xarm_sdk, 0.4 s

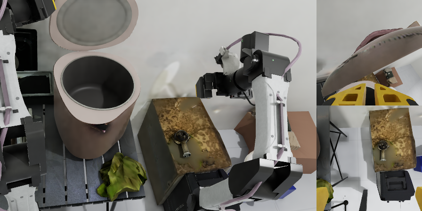R 272 -282 299, 45 -2 -89, -2 -100 1, 94. L 443 179 422, 69 -68 -24, -43 -66 62, 8. Camera -238 190 895, 57 -35 -74, -22 -94 27
right.set_servo_cartesian([271.7, -281.6, 299.4, 179.1, -27.0, -0.7])
right.set_gripper_position(848)
left.set_servo_cartesian([442.9, 179.3, 421.9, 111.6, -48.2, 29.0])
left.set_gripper_position(69)

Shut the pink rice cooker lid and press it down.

right.set_servo_cartesian([271.9, -281.7, 299.7, 179.1, -27.1, -0.6])
right.set_gripper_position(850)
left.set_servo_cartesian([457.8, 188.0, 450.3, 102.0, -44.9, 35.0])
left.set_gripper_position(0)
